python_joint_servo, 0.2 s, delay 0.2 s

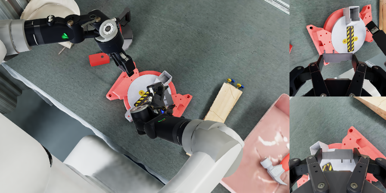R joints -78 -7 131 -91 -107 10 -63, 437 -72 86, 70 -2 -71, -49 -74 -46, 65. L joints -56 26 -66 -78 -1 26 -74, 422 89 145, -8 -38 -92, -25 -89 39, 65. Camera 138 -179 1102, 24 16 -96, 56 -83 0
right.servo_j([-1.364, -0.127, 2.280, -1.595, -1.870, 0.173, -1.098])
right.gripper.move(0.065)
left.servo_j([-0.971, 0.457, -1.144, -1.355, -0.020, 0.457, -1.291])
left.gripper.move(0.065)

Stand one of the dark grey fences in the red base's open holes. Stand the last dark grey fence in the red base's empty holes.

right.servo_j([-1.341, -0.057, 2.418, -1.600, -1.690, 0.167, -1.245])
right.gripper.move(0.061)
left.servo_j([-0.936, 0.475, -1.050, -1.399, 0.048, 0.668, -1.247])
left.gripper.move(0.062)
